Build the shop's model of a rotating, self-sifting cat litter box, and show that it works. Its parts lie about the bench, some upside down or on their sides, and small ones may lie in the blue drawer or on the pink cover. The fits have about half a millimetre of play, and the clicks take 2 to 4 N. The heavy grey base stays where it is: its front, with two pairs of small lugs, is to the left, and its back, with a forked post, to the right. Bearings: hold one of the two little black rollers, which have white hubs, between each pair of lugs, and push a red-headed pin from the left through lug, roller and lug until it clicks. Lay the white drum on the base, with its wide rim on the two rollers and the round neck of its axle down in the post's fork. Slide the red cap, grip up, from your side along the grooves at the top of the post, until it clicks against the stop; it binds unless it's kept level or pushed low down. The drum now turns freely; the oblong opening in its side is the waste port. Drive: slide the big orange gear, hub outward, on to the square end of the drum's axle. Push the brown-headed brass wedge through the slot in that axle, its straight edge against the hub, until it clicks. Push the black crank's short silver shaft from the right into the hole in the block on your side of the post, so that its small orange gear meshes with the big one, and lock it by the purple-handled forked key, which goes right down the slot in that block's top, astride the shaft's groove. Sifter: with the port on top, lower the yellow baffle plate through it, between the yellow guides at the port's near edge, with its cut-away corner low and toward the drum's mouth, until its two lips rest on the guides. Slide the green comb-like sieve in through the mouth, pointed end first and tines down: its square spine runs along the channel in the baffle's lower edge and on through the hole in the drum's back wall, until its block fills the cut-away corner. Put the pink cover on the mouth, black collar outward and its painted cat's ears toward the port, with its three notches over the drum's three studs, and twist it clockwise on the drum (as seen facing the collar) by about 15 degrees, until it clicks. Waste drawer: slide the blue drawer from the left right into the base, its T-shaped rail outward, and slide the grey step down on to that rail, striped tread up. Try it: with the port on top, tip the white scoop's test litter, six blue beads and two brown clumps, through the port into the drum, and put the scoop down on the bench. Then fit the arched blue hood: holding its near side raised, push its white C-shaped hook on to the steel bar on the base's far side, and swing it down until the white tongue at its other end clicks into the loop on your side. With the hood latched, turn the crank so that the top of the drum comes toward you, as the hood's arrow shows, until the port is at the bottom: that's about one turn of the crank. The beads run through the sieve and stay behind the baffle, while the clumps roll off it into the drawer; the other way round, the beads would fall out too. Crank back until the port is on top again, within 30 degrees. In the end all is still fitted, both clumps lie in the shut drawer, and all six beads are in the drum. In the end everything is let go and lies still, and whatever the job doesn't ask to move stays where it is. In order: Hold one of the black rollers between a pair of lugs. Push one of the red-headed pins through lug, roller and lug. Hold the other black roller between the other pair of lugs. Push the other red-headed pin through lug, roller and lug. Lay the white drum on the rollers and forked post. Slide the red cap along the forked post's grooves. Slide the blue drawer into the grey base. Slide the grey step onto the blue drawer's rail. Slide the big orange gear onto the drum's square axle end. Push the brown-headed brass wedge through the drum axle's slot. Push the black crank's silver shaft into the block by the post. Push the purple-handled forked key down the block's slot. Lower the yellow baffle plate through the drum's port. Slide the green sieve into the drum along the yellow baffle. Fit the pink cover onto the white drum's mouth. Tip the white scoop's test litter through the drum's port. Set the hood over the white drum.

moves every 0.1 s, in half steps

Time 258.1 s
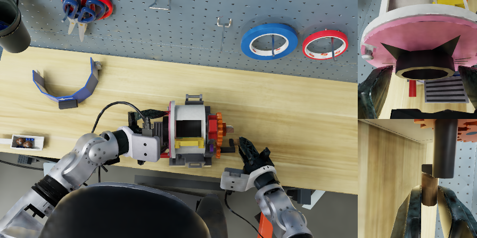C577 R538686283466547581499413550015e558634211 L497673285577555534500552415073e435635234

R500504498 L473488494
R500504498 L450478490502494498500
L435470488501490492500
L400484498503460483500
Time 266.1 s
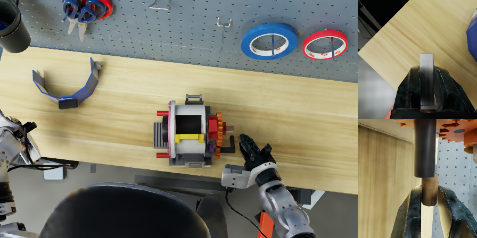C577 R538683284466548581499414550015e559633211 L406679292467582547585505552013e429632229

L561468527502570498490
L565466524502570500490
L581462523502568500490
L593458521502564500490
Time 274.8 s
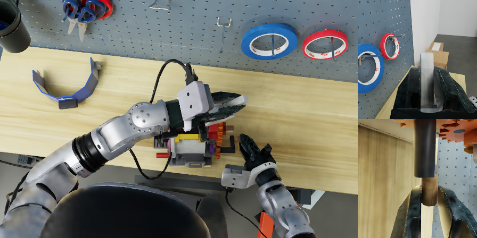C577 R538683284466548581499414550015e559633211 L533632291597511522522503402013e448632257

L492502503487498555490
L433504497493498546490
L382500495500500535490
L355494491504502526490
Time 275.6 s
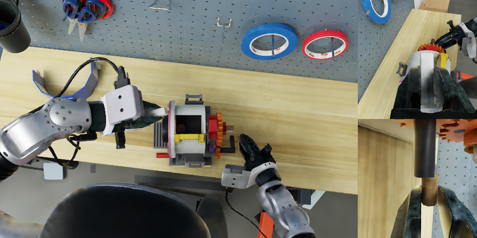C577 R538683284466548581499414550015e559633211 L494639286584552517516507402013e421615250

L426588494505518530490
L447620498499518533490
L450642492494518537490
L452650490494518537490
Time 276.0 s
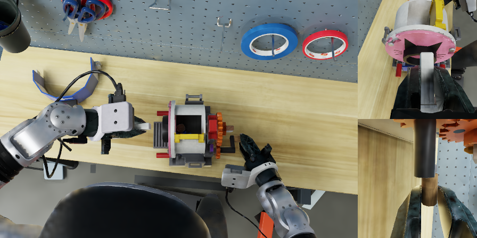C577 R538683284466548581499414550015e559633211 L486660283575566506502506400013e421617248

L450652490494518539490
L450636492496516537490
L452620494495514533490
L461586496496510525490
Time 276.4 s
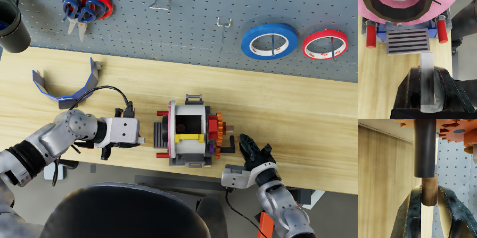C577 R538683284466548581499414550015e559633211 L480682280562578496491502400013e427624250

L467560499499506518490
L476538504500502512490
L485526507501500508490
L487520510
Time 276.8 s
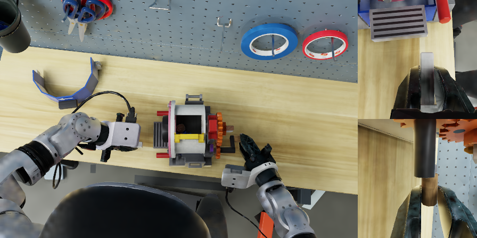C577 R538683284466548581499414550015e559633211 L478689279558581493488500401013e430626251

L487520510
L489520510
L489520510
L489520508
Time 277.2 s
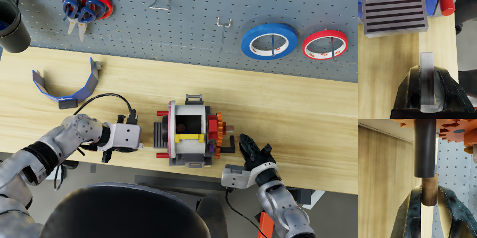C577 R538683284466548581499414550015e559633211 L478693279558581492487500401013e432628251

L489520508
L489516510
L487514510
L487514508
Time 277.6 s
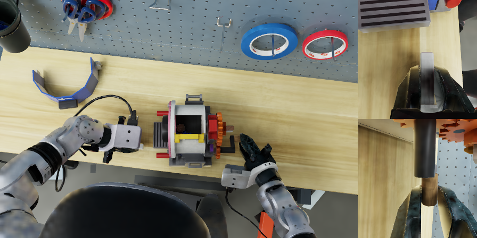C577 R538683284466548581499414550015e559633211 L478696279558581493488500401013e434629251

L489514508
L489508508
L489504510
L489502508
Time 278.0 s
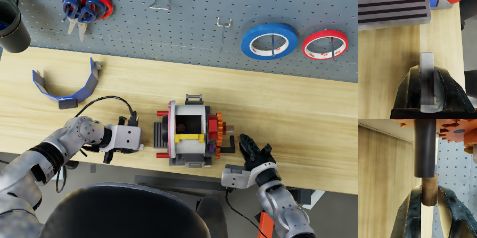C577 R538683284466548581499414550015e559633211 L478697279558581493487500401013e435630252

L489502508
L491502508
L491502508
L491502506
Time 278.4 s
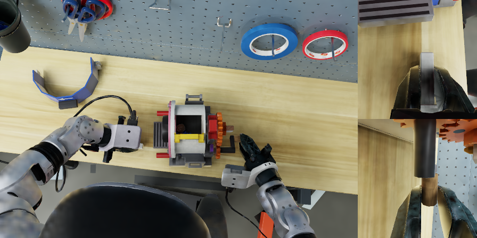C577 R538683284466548581499414550015e559633211 L477697279557582493488500401013e435630252

L492500503
L494500503
hold
hold
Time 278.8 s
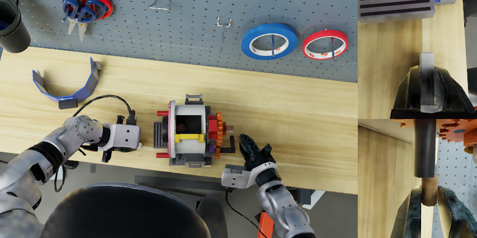C577 R538683284466548581499414550015e559633211 L477697280557582494488500401013e435630252

hold
L500500502500500500518
L500500502500500500518
L500500500500500498513
hold
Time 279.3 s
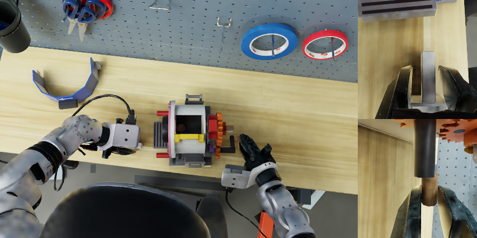C577 R538683284466548581499414550015e559633211 L476697280556582494488501401029e435629252

hold
hold
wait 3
L500486498
L498472498
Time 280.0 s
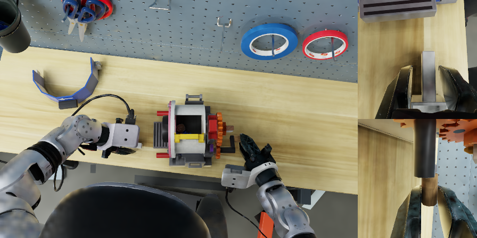C577 R538683284466548581499414550015e559633211 L476696280556582494488501401029e434629252

L488452502505506505538
L483440507510512509538
L462448516522530523524
L449464522532548533505
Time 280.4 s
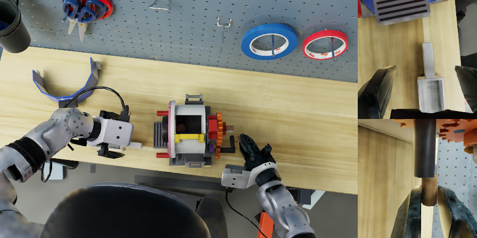C577 R538683284466548581499414550015e559633211 L471687282548588496477508403067e427623252

L432478529541558542500
L428484528544562544500
L426488530544562546500
L426492532544564546500
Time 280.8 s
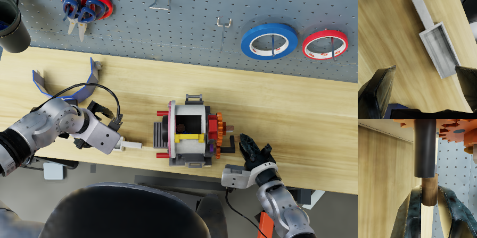C577 R538683284466548581499414550015e559633211 L457685288524597507440520422067e424616254

L427502534544562546500
L425508535544562546500
L423514537544562548500
L419516539546562547500
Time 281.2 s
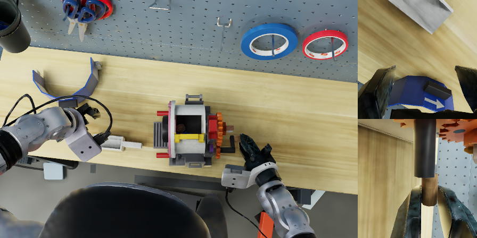C577 R538683284466548581499414550015e559633211 L445687293505596527412517456067e422613253

L425516537542556544500
L430516532537548541500
L447510523525534530500
L460506517518524521500
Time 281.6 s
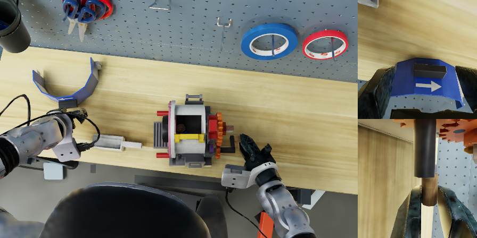C577 R538683284466548581499414550015e559633211 L435689299496589546401504484067e422614252

L479504507510512513500
L486502502505506507500
L492500499
L492500499
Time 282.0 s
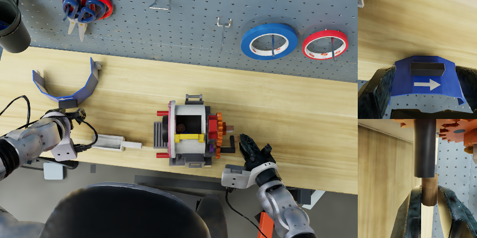C577 R538683284466548581499414550015e559633211 L434690299496587548401502488067e422614252

L490500500
L490500500
L490500500
L492500501
